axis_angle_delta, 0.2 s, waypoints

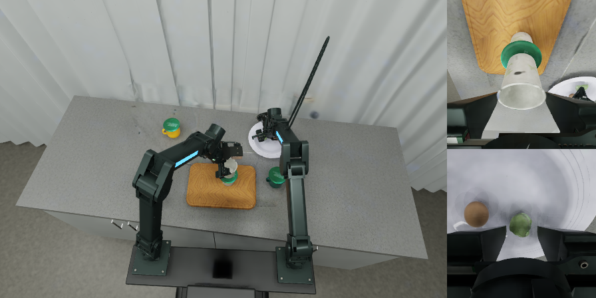R 589 -183 39, 37 14 -92, -34 94 0, 43. L 343 -4 181, 5 -47 -88, 99 10 0, 71. Camera -150 -9 1169, 50 3 -87, 5 -100 0

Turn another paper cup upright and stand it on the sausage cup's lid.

right position: 0.3 -0.1 -0.7; rotation: -0.87 -0.47 -0.16 0.6; gripper: 4.2
left position: 0.0 0.0 -0.6; rotation: 0.68 0.69 0.25 0.2; gripper: 6.9
